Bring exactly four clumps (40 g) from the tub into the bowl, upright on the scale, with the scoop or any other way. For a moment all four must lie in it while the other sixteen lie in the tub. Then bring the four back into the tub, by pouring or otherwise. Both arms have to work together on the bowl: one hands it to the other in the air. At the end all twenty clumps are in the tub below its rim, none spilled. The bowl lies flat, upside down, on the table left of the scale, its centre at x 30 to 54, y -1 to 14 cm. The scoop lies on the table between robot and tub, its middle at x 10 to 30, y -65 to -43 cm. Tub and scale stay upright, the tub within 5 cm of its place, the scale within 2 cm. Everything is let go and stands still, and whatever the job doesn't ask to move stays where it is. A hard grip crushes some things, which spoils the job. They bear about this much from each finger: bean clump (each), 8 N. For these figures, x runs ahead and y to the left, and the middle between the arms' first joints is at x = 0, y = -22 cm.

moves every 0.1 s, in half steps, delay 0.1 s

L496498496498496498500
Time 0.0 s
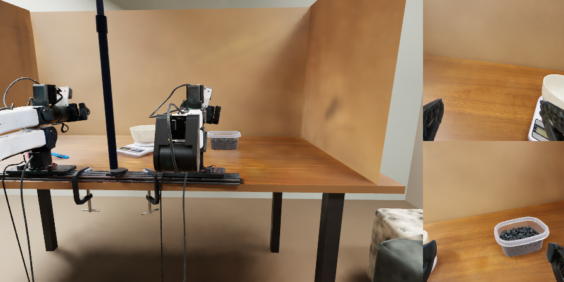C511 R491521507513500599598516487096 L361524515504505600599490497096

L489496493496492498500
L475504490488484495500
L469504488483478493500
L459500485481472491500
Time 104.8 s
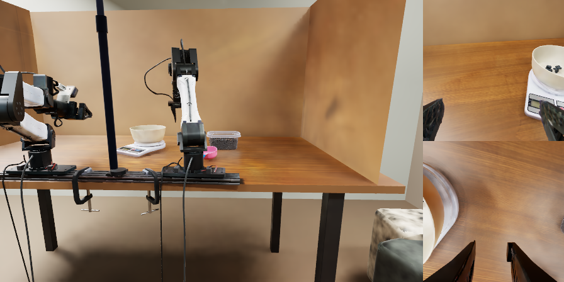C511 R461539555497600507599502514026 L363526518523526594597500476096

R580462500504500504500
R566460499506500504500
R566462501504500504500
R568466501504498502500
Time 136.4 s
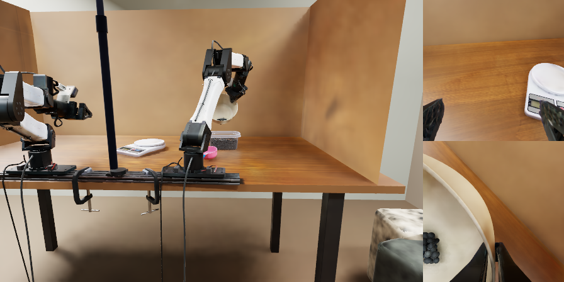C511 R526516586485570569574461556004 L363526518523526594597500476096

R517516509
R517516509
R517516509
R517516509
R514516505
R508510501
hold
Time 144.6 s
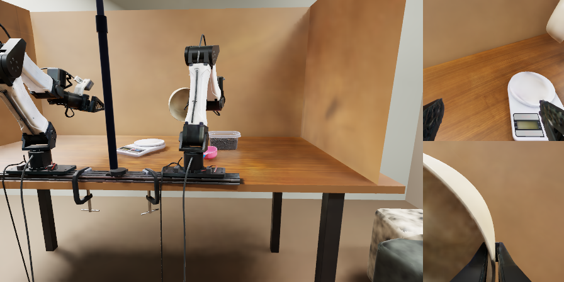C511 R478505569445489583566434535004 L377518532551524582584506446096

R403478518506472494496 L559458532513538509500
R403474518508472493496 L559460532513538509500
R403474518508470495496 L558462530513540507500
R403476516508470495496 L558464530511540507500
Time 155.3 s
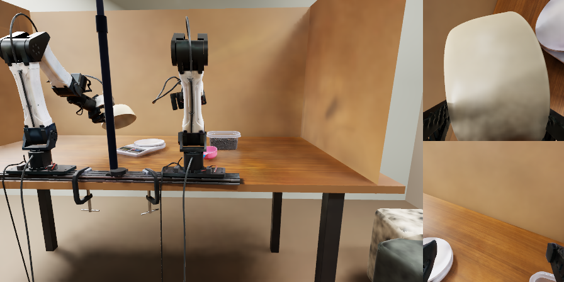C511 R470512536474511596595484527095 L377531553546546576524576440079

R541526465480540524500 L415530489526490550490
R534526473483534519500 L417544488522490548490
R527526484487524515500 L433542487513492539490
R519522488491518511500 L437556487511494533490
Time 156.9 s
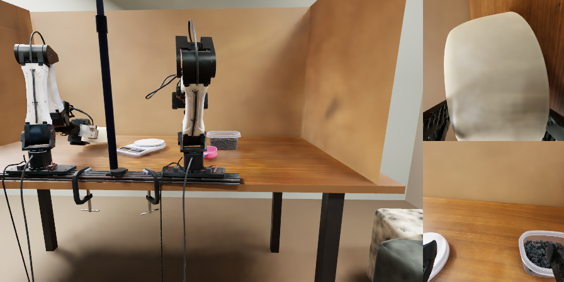C511 R476515529495523597600499505095 L352555553523540589491592462079

R502510496 L495522490
R500512496 L495522490
R500512496 L495522490
R500512496 L495518488
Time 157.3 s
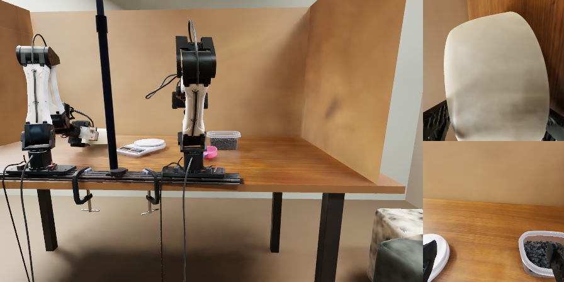C511 R476515529496522597600500505095 L352557554523540589491592462079

R500512496 L495512488
R500512496 L495508488
R500512496 L495508488
R500512496 L495508488
R500514496 L495508488
R502514496 L495508488
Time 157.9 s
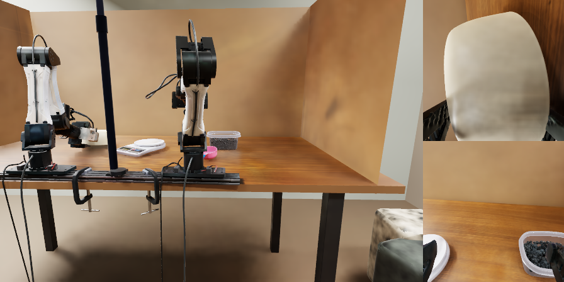C511 R476515529496522597600500505095 L352558553523540589491592461079

R502514496 L497506492
R500512496 L498502496
R500514496
R500512498
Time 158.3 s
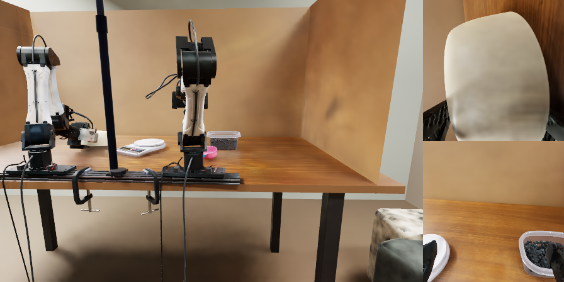C511 R476515529496522597600500504095 L351559552522541588491591460079

R500514498
R500512498
R502514498
R500514498
R500514496
R500514496
R500514496
R500514498
R500514498
R500514496
R502514498
R500514498
R500514496
R500514496
R500514496 L500500500502500500518
R500514498 L500500500502500500518
R500514498 L500504498498500500515
R502510498 L502510496
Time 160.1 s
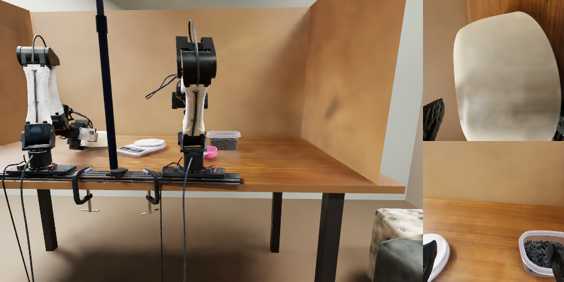C511 R476515529496522597600500504095 L351558553522539589490592462095

R500510498 L502508496
R500510498 L500508498
R500510498 L500500496
R500510498 L498492494
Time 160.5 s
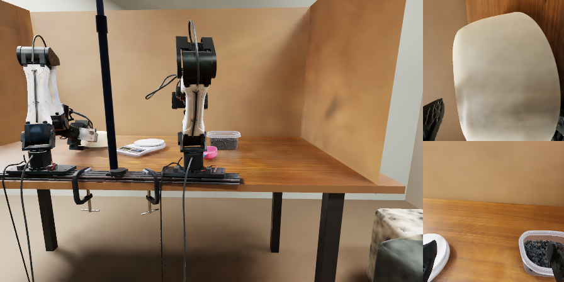C511 R476515529496522597600500504095 L351558552522540589491592461095

R500510498 L495490482492500503500
R500508498 L490484473490500507500
L487476459489500509500
L486472451487500509500
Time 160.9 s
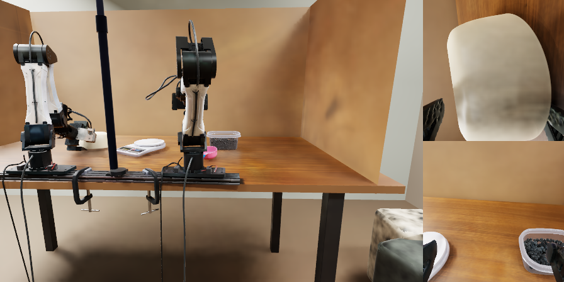C511 R476516529496523597600500504095 L350560548522548585491588453095

L483444441495500508500
L483420437502502506500
L482402443509504507500
L484396453513504507500
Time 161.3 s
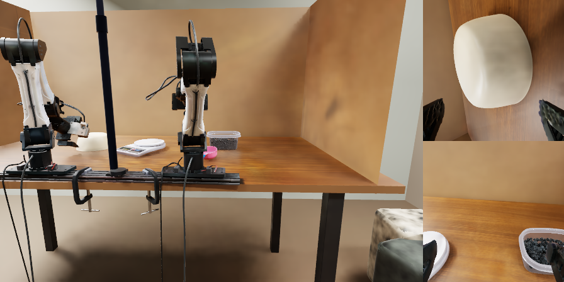C511 R476517528496523597600500504095 L347552537520554582490584446095

L492422469511506507500
L495438486510506505500
L498458494506506504500
L498466494506504504500
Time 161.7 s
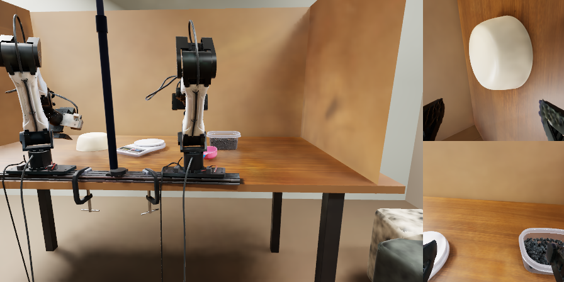C511 R476517528496523597600500504095 L345543530520553582489585448095

L496464496506502504500
L496468500506502504500
L496474498502502502500
L496478496500502500500
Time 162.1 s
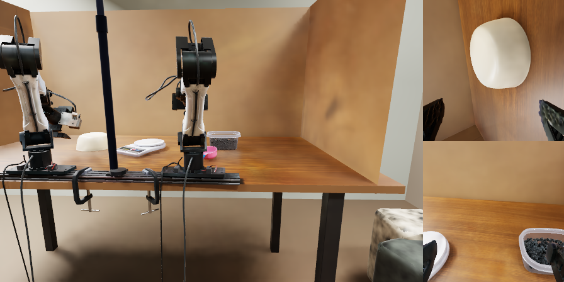C511 R476517528496523597600500504095 L345542527521553582489585448095

L496476500
L494474506506500504500
L497474508506500504500
L496476506
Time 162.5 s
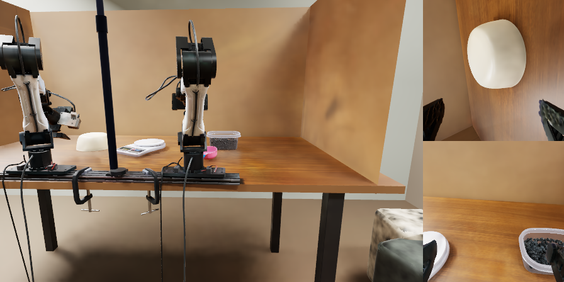C511 R476517528496523597600500504095 L345542526521555581489584446095

L496478506
L496478506
L496480506
L496480506
L496480506
L496480506
L496480506
L496482506
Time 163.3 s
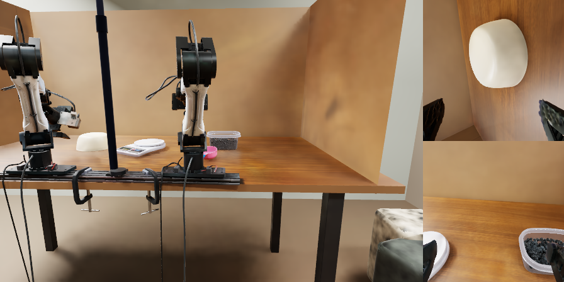C511 R476517528496523597600500504095 L345541526521554582489584447095

L496486504
L498494502
L500496502
hold
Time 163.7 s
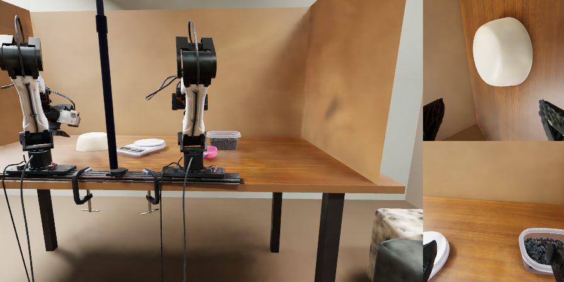C511 R476517528496523597600500504095 L345540527521553582488585448095

hold
L500496502
L500496502
hold
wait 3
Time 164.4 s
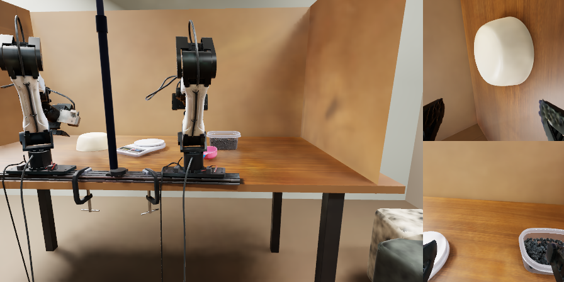C511 R476517528496523597600500504095 L345539527521553582488585449095

hold
hold
hold
hold
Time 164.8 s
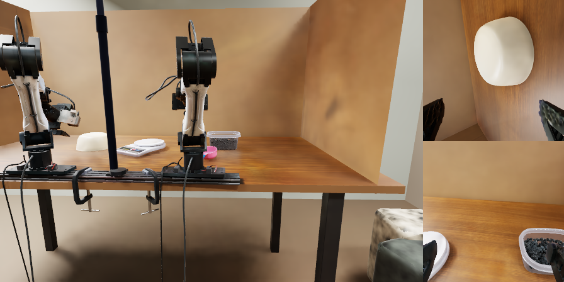C511 R476517528496523597600500504095 L345539527521553582488585449095

hold
hold
hold
hold
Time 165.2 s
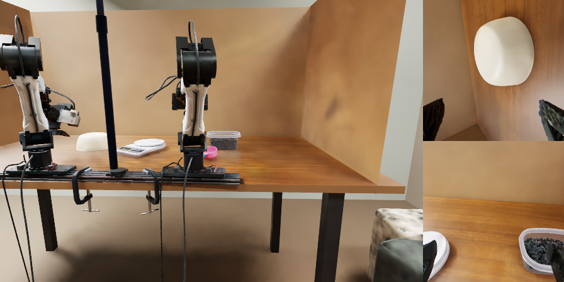C511 R476517528496523597600500504095 L345539527521553582488585449095

hold
hold
